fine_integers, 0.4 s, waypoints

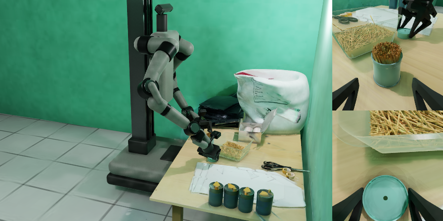R 385 -199 16, 18 55 -82, 95 -31 0, 56. L 295 27 49, 59 -78 -20, -80 -60 0, 67. Base. Camera 688 -1746 848, -32 88 -34, 94 34 0
38513,-19886,1637,-21800,-15808,-6895,5586,29496,2718,4945,18566,-9333,15128,6661,0,0,0

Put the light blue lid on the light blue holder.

38513,-19885,1637,-21816,-15806,-6878,4850,29497,2719,4938,18569,-9335,15123,6786,-2,-1,-2
